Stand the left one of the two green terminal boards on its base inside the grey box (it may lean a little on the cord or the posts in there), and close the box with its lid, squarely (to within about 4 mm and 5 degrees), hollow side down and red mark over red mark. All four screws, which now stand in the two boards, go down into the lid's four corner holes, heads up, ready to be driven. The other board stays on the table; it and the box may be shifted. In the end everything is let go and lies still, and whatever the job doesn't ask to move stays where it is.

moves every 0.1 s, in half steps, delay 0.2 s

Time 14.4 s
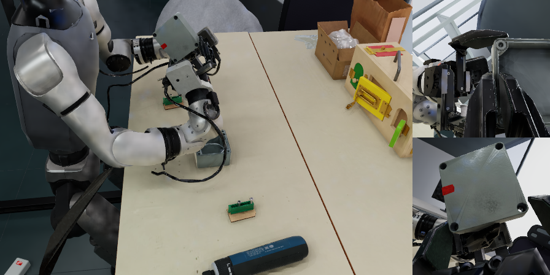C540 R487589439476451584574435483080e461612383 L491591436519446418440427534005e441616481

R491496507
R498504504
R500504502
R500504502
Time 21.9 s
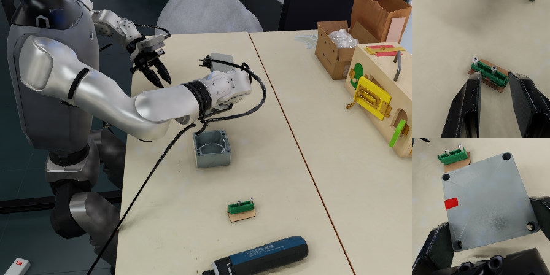C540 R499626435471570565592501539075e476589377 L475630462562557445434499424021e401598493

L509514491
L509510491e511500507
L509510491e511500507
L509510489
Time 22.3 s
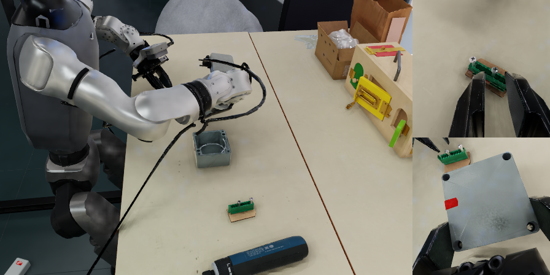C540 R499626435471570565592501539075e476589377 L476634461561558446435498424018e404601493

L509508489
L507504490
L502500494
L502498496
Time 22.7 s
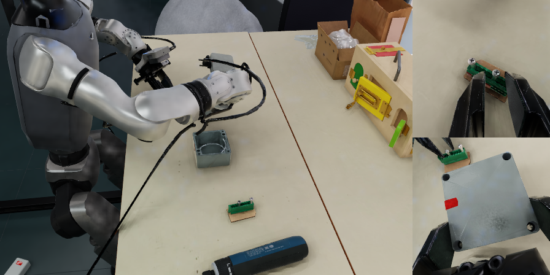C540 R499626435471570565592501539075e476589377 L477636459561558446435498424018e405601494

hold
hold
hold
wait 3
L500500500500502500489
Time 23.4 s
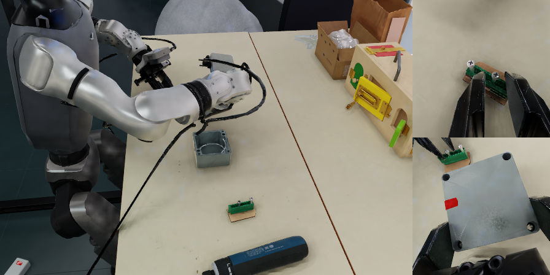C540 R499626435471570565592501539075e476589377 L477636459561557446434498424018e406601494

L500500500500500500489
L500500500500500500495
hold
hold
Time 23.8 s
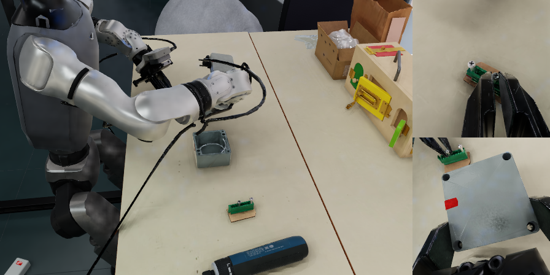C540 R499626435471570565592501539075e476589377 L478636459561557446434499424006e406601494

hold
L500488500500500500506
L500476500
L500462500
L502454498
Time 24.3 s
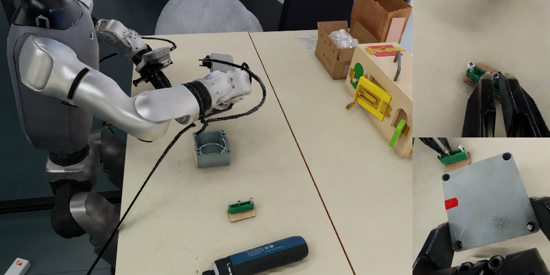C540 R499626435471570565592501539075e476589377 L478635459561557446434499425006e406601494

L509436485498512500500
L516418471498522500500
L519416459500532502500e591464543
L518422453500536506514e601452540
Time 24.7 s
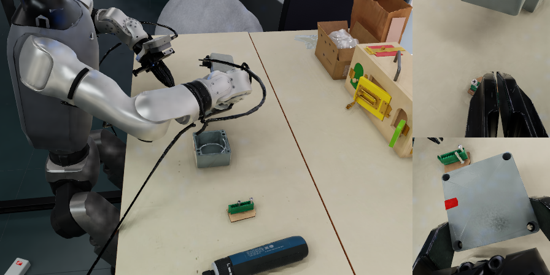C540 R499626435471570565592501539075e476589377 L480625457560556443431500428003e411599497

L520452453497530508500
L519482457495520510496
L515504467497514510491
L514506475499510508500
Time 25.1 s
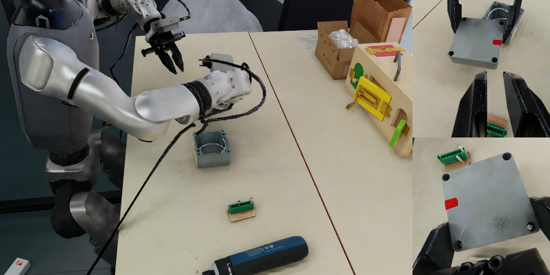C540 R499626435471570565592501539075e476589377 L484611448547555432417502444012e428594503

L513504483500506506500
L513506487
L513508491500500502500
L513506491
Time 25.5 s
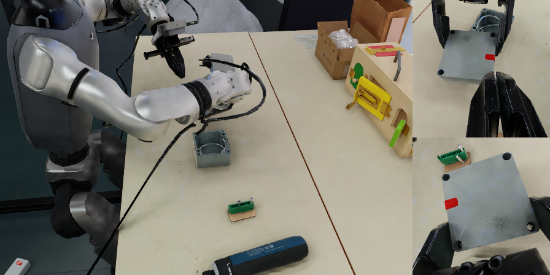C540 R499626435471570565592501539075e476589377 L486612443540556428413499451002e436594502

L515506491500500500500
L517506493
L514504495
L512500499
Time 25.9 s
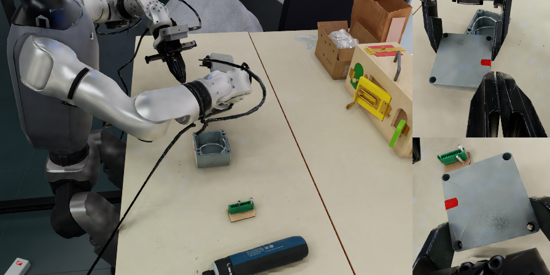C540 R499626435471570565592501539075e476589377 L487613440538557427412497453002e438595501

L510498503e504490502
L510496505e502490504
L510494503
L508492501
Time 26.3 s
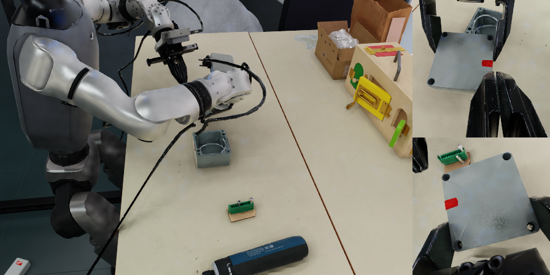C540 R499626435471570565592501539075e476589377 L488615439538557427412498452002e439595500

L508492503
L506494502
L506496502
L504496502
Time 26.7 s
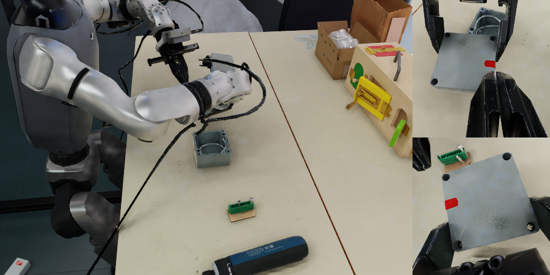C540 R499626435471570565592501539075e476589377 L488614440538557427412498452002e440595500

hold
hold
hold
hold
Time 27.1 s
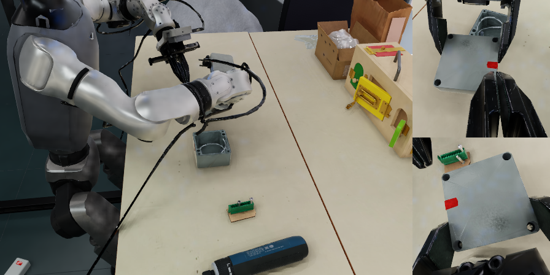C540 R499626435471570565592501539075e476589377 L489614440539557428413498452002e440594501

R504500496 L498502506510504505513
R506500494 L495502512517506507513
R513500491 L488510521529510516507
R515498489 L482518525534510523500
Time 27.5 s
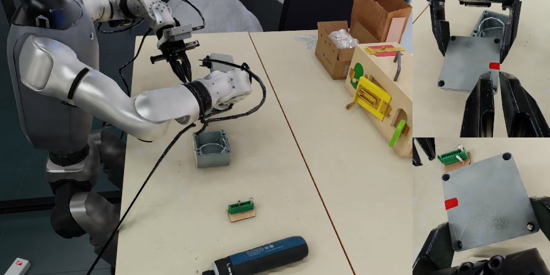C540 R499626435471570565592502539075e476589378 L489613440539558429412501452010e441593501

R519498487 L480522531536510525500
R521496486 L477528532538508527500
R521496486 L479530532540508523500
R519498487 L483530533540508521500
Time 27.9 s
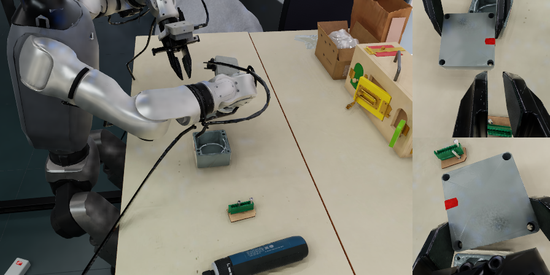C540 R501626432471570565592502539075e477589378 L487613444528574439408502460014e448586500

R515498491 L485532533541508519500e531460486
R511498493e506484504 L485534533541508519500e531458484
R506498496e506484502 L483536533542508521500
L483538533542506521500
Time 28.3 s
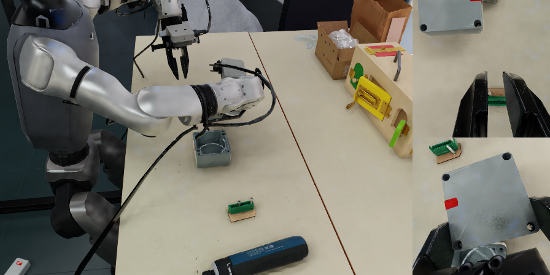C540 R504626430472571565592502539075e477588379 L485616448517589457406502467014e454579498

L488540531543506517500
L489542533543506515500
L492540529539506511500e530482470
L496536524531506508500e524484474
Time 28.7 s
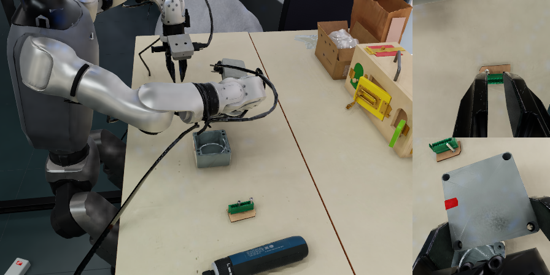C540 R505626429471571565592502539075e478586380 L482621453505598479404499473014e460574494

L492534519525504508500
L493530513519504508500
L499516510514500503500
L499514508512500503500
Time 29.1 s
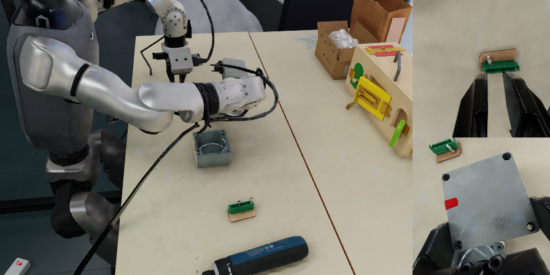C540 R505626429471570565592502539075e478586380 L481627456499600496403499478014e464572489

Re502488498 L501514508512502501500e511486485
Re502486498 L501516508514502501500e514484481
L495518508514502505500
R498504500 L494518506512502505500
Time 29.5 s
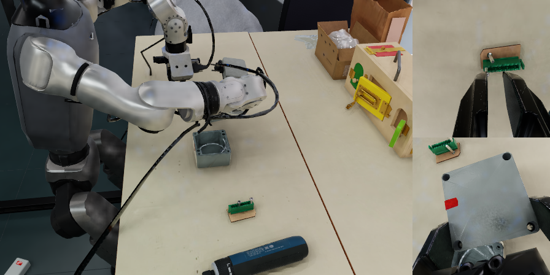C540 R505625429472570565592501539075e478585380 L481629457499600503402500479014e466572487

L500508506508502503500
L502504504
L502502504
hold
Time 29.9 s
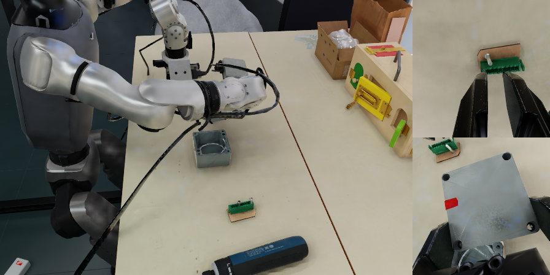C540 R505626429471570565592501539075e478585380 L480631458497600508402498480014e468571485

hold
hold
hold
hold
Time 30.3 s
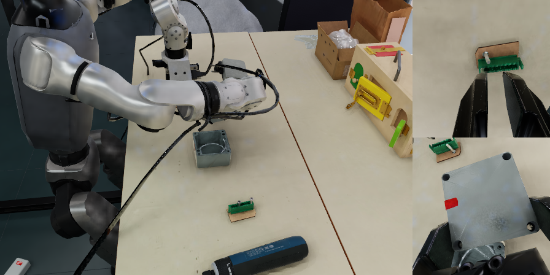C540 R505626429471570565592502539075e478585380 L480631458496600509402497480014e468571485

hold
hold
hold
hold
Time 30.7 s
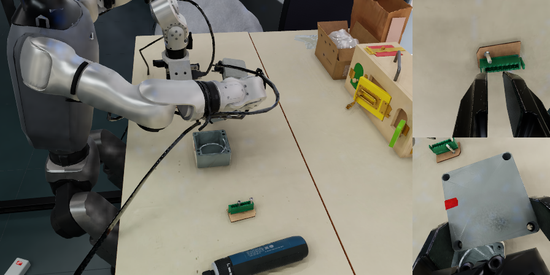C540 R505626429471570565592502539075e478584380 L480631458496600509402498480014e468571484

L504510500500496500500
L506518500
L506522500500494500500
L504520500
L502520500e502494496
L502516500e502486496
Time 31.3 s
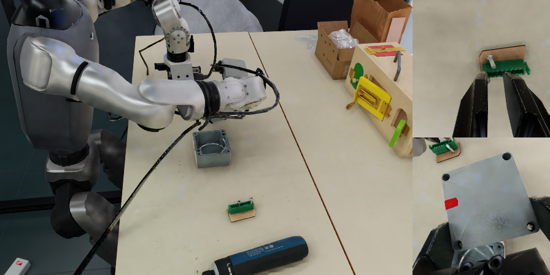C540 R505626429471570565592502539075e478584380 L481634458496599509402498478014e468572484

L492516499
L490520501
L494518500
L494516500
